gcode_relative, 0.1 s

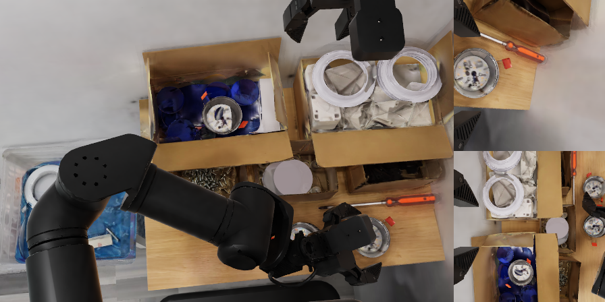R 512 -110 383, 11 0 -99, 1 100 0, 56. L 224 -231 62, 16 -70 -69, -97 -22 0, 98. Camera 151 59 986, 29 -2 -96, -8 -100 0

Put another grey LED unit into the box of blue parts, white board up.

T1 G91 G1 X0.0 Y0.0 Z0.0 A0.0 B0.0 C0.0 S56.0
T2 G91 G1 X1.4 Y-7.9 Z-12.2 A-1.1 B-0.4 C0.1 S98.4
